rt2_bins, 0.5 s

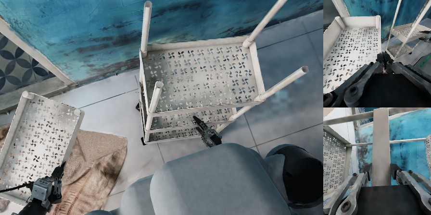R 206 -108 314, 93 34 -17, 19 -5 98, 45. L 198 322 446, 65 -51 -56, -61 -79 1, 2. Camera 110 46 1458, 15 -5 -99, -32 -95 0

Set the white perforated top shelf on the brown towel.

0 128 128 128 128 128 128 255 115 135 74 135 130 137 255
